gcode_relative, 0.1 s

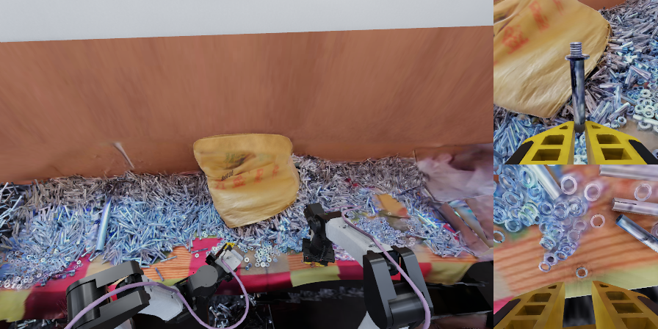R 279 -236 350, -6 0 -100, -14 -99 1, 22. L 279 40 423, 89 -42 -19, -46 -80 -38, 7. Camera -63 -19 1189, 69 3 -73, 6 -100 1

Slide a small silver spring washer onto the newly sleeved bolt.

T1 G91 G1 X-0.1 Y0.2 Z-2.4 A-0.5 B0.2 C-0.3 S21.3
T2 G91 G1 X0.0 Y0.0 Z0.0 A0.0 B0.0 C0.0 S0.0
